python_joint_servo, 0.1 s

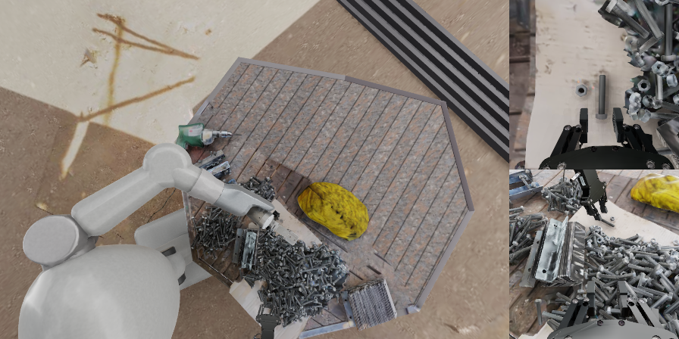R joints 21 91 -56 -106 60 -13 34, 369 -247 175, 43 77 -47, 87 -49 1, 24. L joints -78 15 108 -66 -79 44 -10, 508 -4 39, 19 -32 -93, -86 -51 0, 27. Camera 474 155 970, 4 11 -99, 93 -38 0
right.servo_j([0.359, 1.589, -0.986, -1.844, 1.054, -0.220, 0.600])
right.gripper.move(0.024)
left.servo_j([-1.359, 0.254, 1.891, -1.149, -1.370, 0.770, -0.166])
left.gripper.move(0.027)

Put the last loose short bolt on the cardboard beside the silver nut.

left.servo_j([-1.406, 0.282, 1.865, -1.207, -1.396, 0.821, -0.154])
left.gripper.move(0.028)
